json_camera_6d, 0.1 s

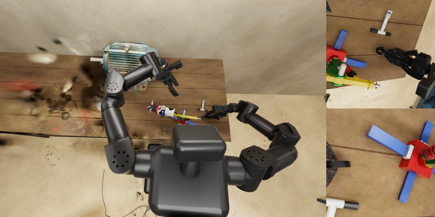R 360 63 1152, -48 29 83, -7 -96 29, 10. L 107 -114 988, 56 61 57, -8 72 -69, 103. Camera 1179, 0 -29 -96
{"right": {"position": [0.360, 0.063, 1.152], "rotation": [-0.876, -0.078, -0.477, -0.071, -0.955, 0.287], "gripper": 0.010}, "left": {"position": [0.107, -0.114, 0.988], "rotation": [0.827, -0.344, -0.444, -0.075, 0.715, -0.695], "gripper": 0.103}}

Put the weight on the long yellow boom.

{"right": {"position": [0.357, 0.056, 1.125], "rotation": [-0.883, 0.032, -0.467, -0.178, -0.946, 0.272], "gripper": 0.000}, "left": {"position": [0.107, -0.114, 0.987], "rotation": [0.828, -0.344, -0.443, -0.075, 0.716, -0.695], "gripper": 0.103}}
